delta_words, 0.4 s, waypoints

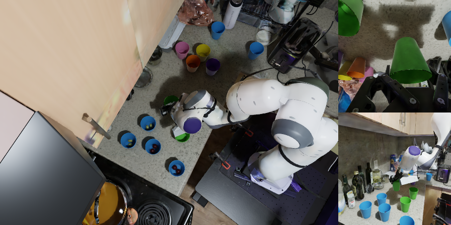R 13 1270 424, -22 82 53, -92 0 -38, 78. Camera 1424, 0 96 28, 100 0 0

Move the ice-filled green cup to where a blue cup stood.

R right 7 down 54 near 3 cw 1 close 39
